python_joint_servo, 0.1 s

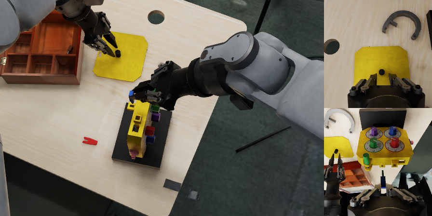R joints 34 74 -75 88 -107 25 29, 411 228 238, -15 70 -70, -98 -19 1, 12. L joints 147 53 -52 -44 -76 -15 54, 589 383 31, 8 -37 -93, -97 -23 0, 28. Camera 108 33 1015, 35 15 -92, 40 -92 0
right.servo_j([0.597, 1.294, -1.309, 1.544, -1.861, 0.428, 0.512])
right.gripper.move(0.012)
left.servo_j([2.566, 0.927, -0.907, -0.766, -1.320, -0.257, 0.943])
left.gripper.move(0.028)

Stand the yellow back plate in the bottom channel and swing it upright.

right.gripper.move(0.000)
left.servo_j([2.581, 0.934, -0.912, -0.757, -1.324, -0.259, 0.935])
left.gripper.move(0.029)
